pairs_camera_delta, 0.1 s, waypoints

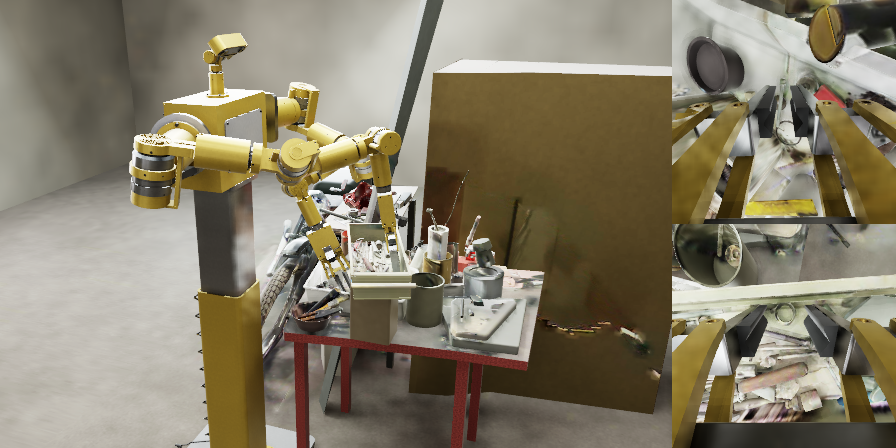R 173 117 1833, 17 93 33, -5 34 -94, 40. L 36 211 2092, 42 88 24, -90 42 2, 15. Camera 985, 0 -94 -34

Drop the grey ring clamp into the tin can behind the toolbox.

R: position x=+0 y=+3 z=+1 rotation rx=+0.0 ry=-0.3 rz=+0.0 grip=-1 | L: position x=-7 y=-9 z=-4 rotation rx=-2.6 ry=-7.5 rz=+0.4 grip=+6
